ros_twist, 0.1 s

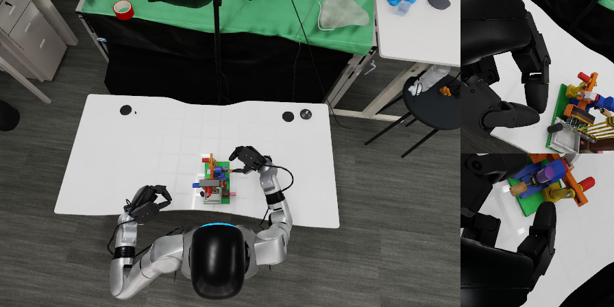R 310 -47 143, -28 81 -52, 96 23 -15, 41, tips 3 61 135, 0 111 130, -42 45 65. L 169 192 165, -7 -71 -70, -98 19 -9, 0, tips 17 -83 121, 16 -87 126, -36 -43 61. Camera -3 -33 1091, 36 0 -93, -2 -100 0

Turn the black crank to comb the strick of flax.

right_twist: {linear: {x: 0.003, y: -0.015, z: -0.119}, angular: {x: -0.46, y: 0.19, z: -0.40}}
right_gripper: {position: 0.033}
right_thumb: {thumb_x: 0.002, thumb_y: 0.012, thumb_z: -0.002}
right_index: {index_x: 0.003, index_y: -0.010, index_z: -0.002}
right_middle: {middle_x: 0.000, middle_y: 0.000, middle_z: 0.000}
left_twist: {linear: {x: 0.002, y: 0.018, z: -0.010}, angular: {x: 0.07, y: -0.03, z: 0.08}}
left_gripper: {position: 0.000}
left_thumb: {thumb_x: 0.000, thumb_y: 0.000, thumb_z: 0.000}
left_index: {index_x: 0.000, index_y: 0.000, index_z: 0.000}
left_middle: {middle_x: 0.000, middle_y: 0.000, middle_z: 0.000}
